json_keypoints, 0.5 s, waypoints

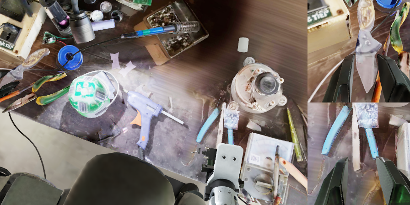R 203 -132 35, 66 14 -74, 22 -98 1, 32. L 176 368 33, 66 -33 -67, -45 -89 0, 28. Camera 111 -7 1017, 14 6 -99, 39 -92 0
{"right": {"points": [123.5, -148.3, 124.1, 196.9, -106.7, 34.9, 208.2, -157.3, 35.7]}, "left": {"points": [96.4, 407.8, 113.6, 164.9, 346.5, 32.8, 186.2, 389.0, 32.6]}}

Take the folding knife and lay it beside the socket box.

{"right": {"points": [117.2, -146.2, 121.5, 188.4, -103.2, 31.2, 200.2, -153.2, 31.4]}, "left": {"points": [95.2, 407.1, 112.6, 168.7, 358.5, 30.5, 177.7, 376.6, 30.3]}}
